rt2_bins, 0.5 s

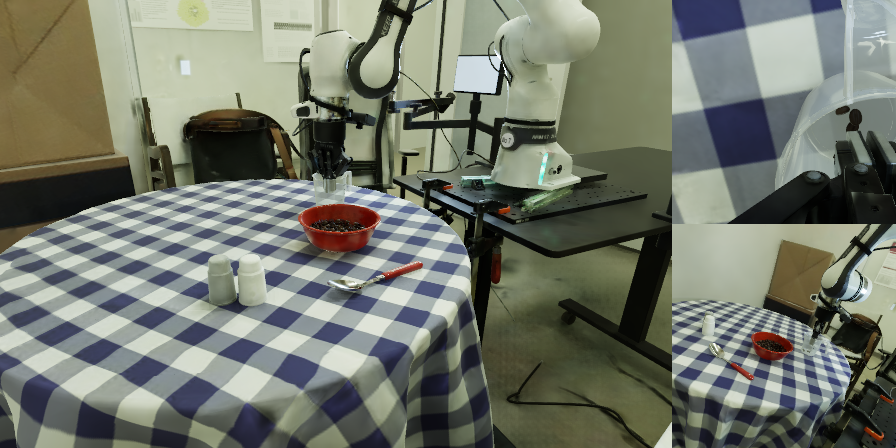R 469 -138 55, 0 0 -100, -42 91 0, 7. Camera 851 763 347, -38 -85 -37, -91 41 0

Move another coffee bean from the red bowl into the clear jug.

0 127 128 136 128 128 131 191
